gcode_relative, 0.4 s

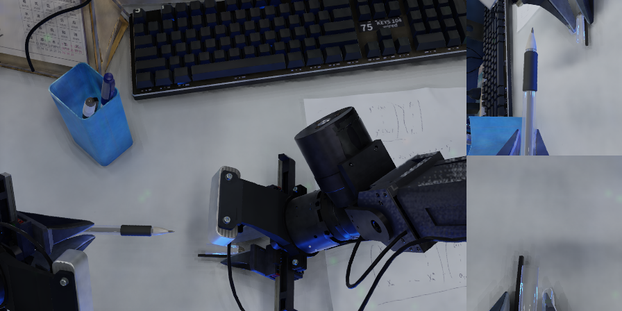R 303 43 11, 3 76 -65, 100 -4 0, 24. L 284 186 98, 60 -64 -47, -60 2 -80, 10. Camera -5 0 715, 52 5 -85, 1 -100 -6

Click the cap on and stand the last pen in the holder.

T1 G91 G1 X0.4 Y-0.7 Z-1.6 A-0.2 B0.2 C-0.1 S0.0
T2 G91 G1 X0.0 Y0.0 Z0.0 A0.0 B0.0 C0.0 S0.0
